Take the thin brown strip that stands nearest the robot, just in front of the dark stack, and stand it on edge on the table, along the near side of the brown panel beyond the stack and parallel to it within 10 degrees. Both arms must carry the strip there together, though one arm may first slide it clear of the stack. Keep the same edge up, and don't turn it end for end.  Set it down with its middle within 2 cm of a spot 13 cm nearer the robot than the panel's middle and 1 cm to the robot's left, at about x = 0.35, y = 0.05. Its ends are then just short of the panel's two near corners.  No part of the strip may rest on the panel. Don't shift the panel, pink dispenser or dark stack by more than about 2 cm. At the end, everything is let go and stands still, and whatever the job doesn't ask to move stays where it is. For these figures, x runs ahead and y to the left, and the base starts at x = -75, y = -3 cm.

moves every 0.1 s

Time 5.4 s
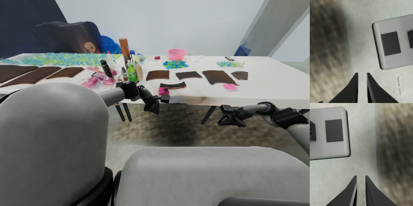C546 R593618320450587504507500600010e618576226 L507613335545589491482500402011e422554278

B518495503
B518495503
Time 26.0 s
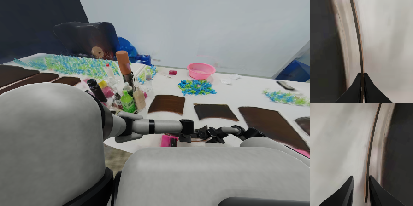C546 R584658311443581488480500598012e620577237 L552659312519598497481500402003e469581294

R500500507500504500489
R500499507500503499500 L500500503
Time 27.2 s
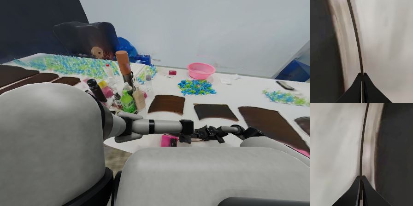C546 R585658313443582491484500599003e620578236 L552659312519598497481500402003e469580294

R500489501 L500489501
R498482503 L499482503
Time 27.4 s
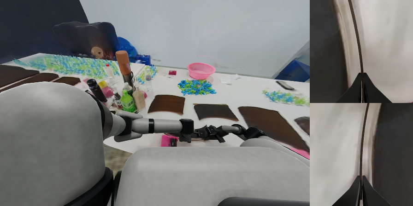C546 R584656314443582492485499599003e620577236 L551656313519598498481501402003e468579295

R498479504 L498478504
R490482514499498500498 L491481513
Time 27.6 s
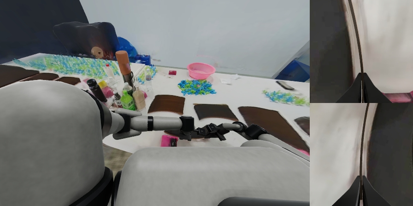C546 R583651315443582492485500599003e620576236 L550652315519598498482501402003e467577296

R484487522 L485485521499499500498
R488489522500497499498 L486490519
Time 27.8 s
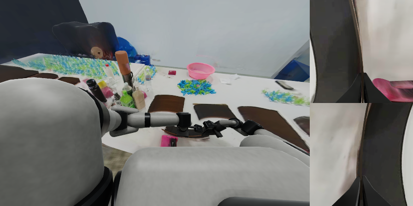C546 R580649319442581490484500599003e621575241 L547650319518598497483500401002e464574297

R489491526501497499498 L487492522501499499498
R485496528 L484496525500499500498
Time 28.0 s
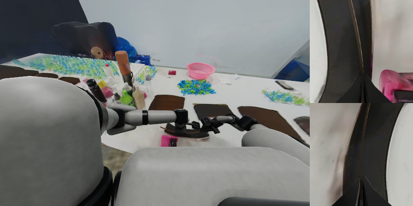C546 R576648324443581490482500598003e621575246 L543649323518598498484501401002e462572298

R482496531500498500497 L482496528499498500498
R491496522 L490496519
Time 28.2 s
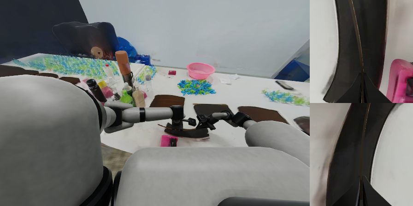C546 R573647330443582490481499598003e619578250 L540648328518598498485500401002e460570298

R489497521 L490497518
R485502524499498500497 L485500522
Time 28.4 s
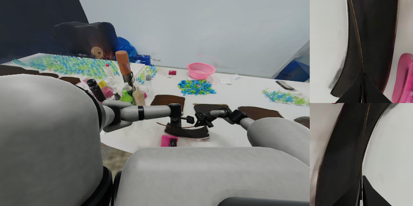C546 R570647334443581489480499598003e617580253 L537649332518598498485500401002e458569299

R479501530 L481500527500499500498
R489498521e492502522 L490498518
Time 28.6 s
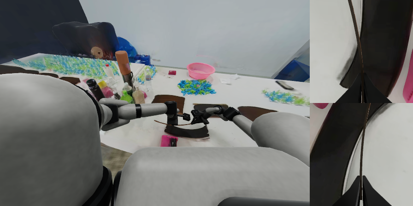C546 R566647339443581489479499598003e614582258 L534649337518598498487501401002e457567299

R488500520499498499497e492499524 L490499517500499500498
R485503525 L486502523
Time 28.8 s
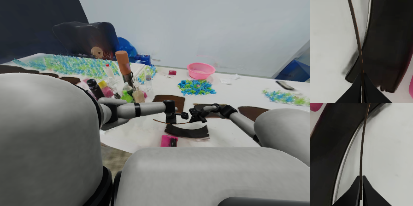C546 R564648343443581488479500598003e612582263 L531649340518598498487500401002e456566299

R481502532500498500497 L482501529500499499498
R488500521 L489499518
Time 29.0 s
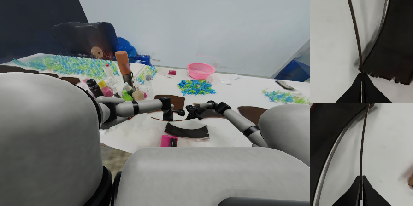C546 R560648349443581488478499598003e608584268 L527649346519598498489500401002e455565299

R488503519 L489502516
R486507520499498499498e485496527 L488504518499500500498
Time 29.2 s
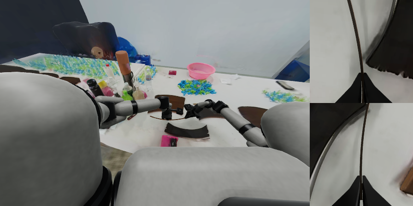C546 R558649352443581487477500597003e605585272 L525650349519598498489500401003e455565299

R485506522e484494529 L487504519
R490502520 L492501517501499500498
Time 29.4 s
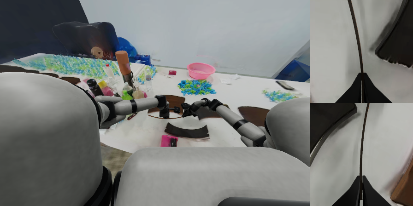C546 R554650356443581487477500597003e602584277 L522651353519598498490500400003e455565300

R494502513500498499498 L495500512
R496505509 L496503508
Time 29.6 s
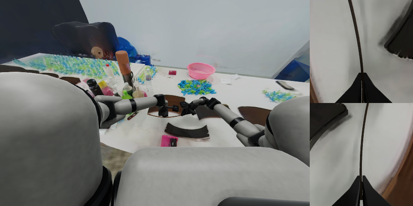C546 R553650359443581487476499597003e600584279 L520651355519598499491501400002e455565300

R497507507 L497505507
R498507506e494493513 L498505506
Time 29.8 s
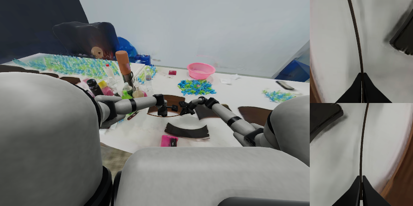C546 R552651361443581487476499597003e598584281 L519652357518598499491501400002e455565300

R499506505e495491512 L499503505
R500504505 L500502505
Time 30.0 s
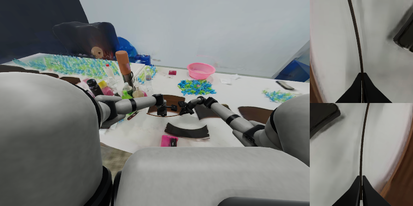C546 R551652362443581486475499597003e597582284 L518653358518598499491501400002e456565300

R500505504 L500503505
R499507504 L499504504499500500498
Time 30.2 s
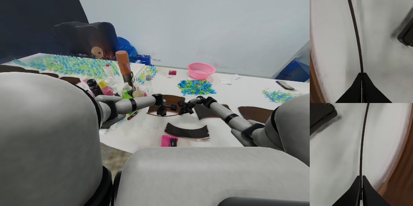C546 R550652363443581486475499597003e596582285 L517654359518598499491500400002e456565300

R500506503499498499498 L500503503
R501504501 L502501502
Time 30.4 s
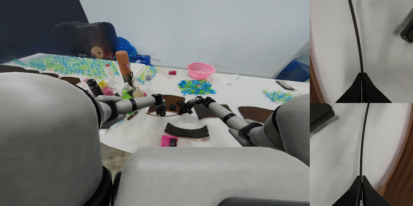C546 R549653364443581486475499597003e594582286 L516654360518598498492500400002e457565300

R503502500 L504500501
R504502498 L505500500
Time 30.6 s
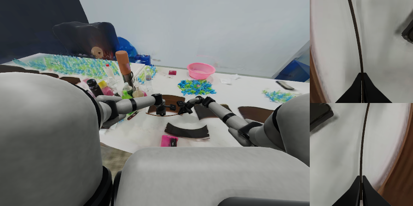C546 R549653364443581486474499597003e594582286 L516654360518598499492500400002e457565300

R504503498 L505500499
R504503498 L504500499
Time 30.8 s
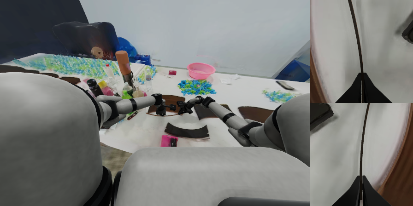C546 R549653364443581486474499597003e594582286 L517654360518598498492500400002e457565300

R504502498e502496502 L504500499
R503502498e502496502 L503499500
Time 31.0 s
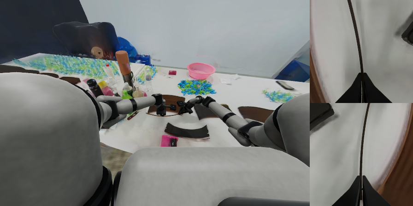C546 R550653364444581485474499597003e594582287 L517654360518598499492500400002e457565300

R502501499 L502499499
R500502498
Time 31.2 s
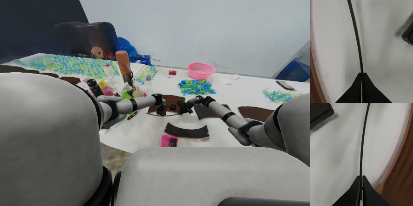C546 R550653364444581485474499596003e594581287 L517654360518598499492500400002e457565300

R500502498
R500502499
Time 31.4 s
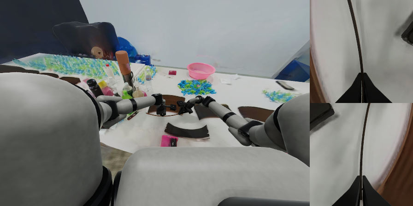C546 R550653364444581485474499596003e594581287 L517654360518598498492500400002e457565300

hold
hold
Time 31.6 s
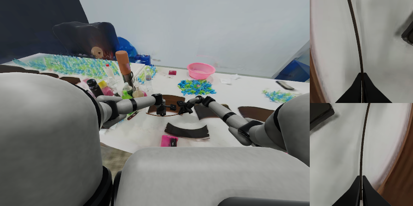C546 R550653364444581485474500596003e594581287 L517654360518598498492500400002e457565300

R500505499 L500504500501499500498
R500510499 L500509499
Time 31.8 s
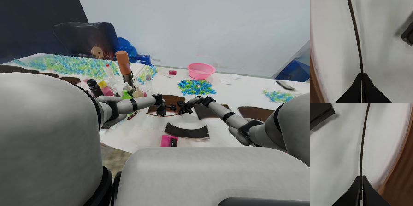C546 R550654364444581485474500596003e594581287 L517655360518598498492500400002e457566300

R501511500500499500497 L500511499500498500498
R501510502 L501509500
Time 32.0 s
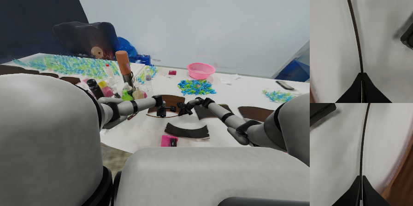C546 R550657363444581483472501596003e592582288 L517658358518598497493498400002e458567300

R501505503 L501505502
R501502503 L501502503
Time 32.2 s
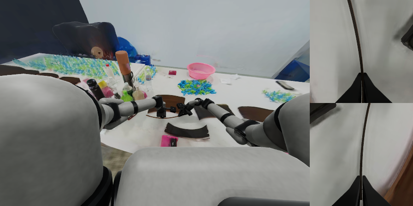C546 R550658363444581483472501596003e591582288 L517659358518598497493498400002e458568300

R501500503501500500514 L500500504502500499514
R501500503501500500510e500496503 L501499503502500499511
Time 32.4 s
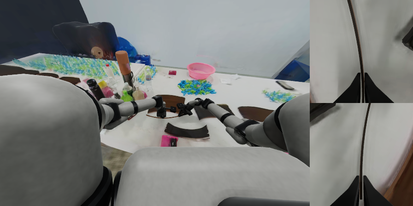C546 R550658363444581483472501596009e591582289 L518659358518598497492499400009e458568300

R500499503501500500507e500496503 L499500503501499500508
R499497504 L498501502
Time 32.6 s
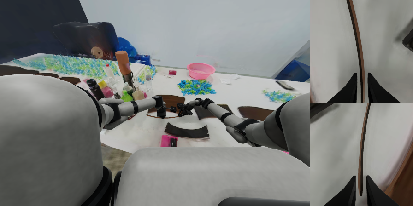C546 R550658363445582484472500596013e591581289 L518659359519598498492499400013e458568300

R498497503 L498501502
R499499501 L499500502
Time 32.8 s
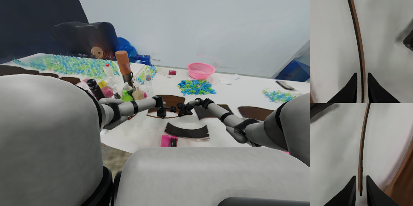C546 R550658363445582484472500596013e591581289 L518658359519598498492499400013e458568300

R500497501 L499498501
R500495501 L499496501
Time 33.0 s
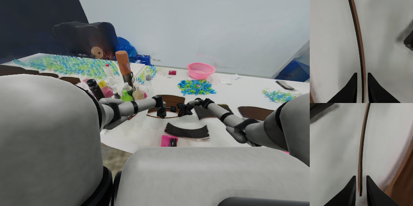C546 R550658363444581484472500596013e592581289 L518658359519598498492500400013e458568300

R499486501500500500505 L499487501500500500505
R501479500500501499505 L498479500500500500505
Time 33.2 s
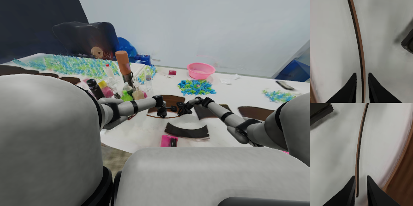C546 R549654364443581485473499596015e593580288 L519656359519598499492501400016e457567300

R503467499500500499520 L497466501500499501519
R505460499499500499517 L497459499499499501517
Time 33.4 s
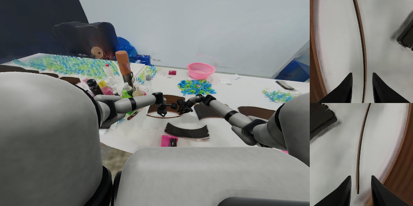C546 R549647364443581485473499596028e597578287 L519648360519598500493501400028e455563300

R505462500500500499519 L497461499499500501519
R504467500500499499511e516476500 L495467499499500501511
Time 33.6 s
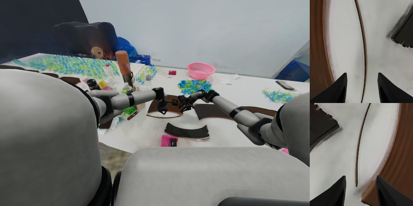C546 R549639364443581485473499596040e600575286 L519640360519598500493502400040e453559301

R503484497499499499506e510483502 L495483498499500501506
R504495500 L497495497
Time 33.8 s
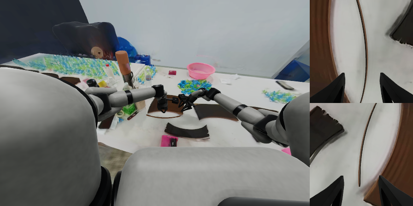C546 R549637363444581483471500596043e602571287 L518637360519598501493502400043e452557301

R503500501 L498501496
R502501500 L497502496
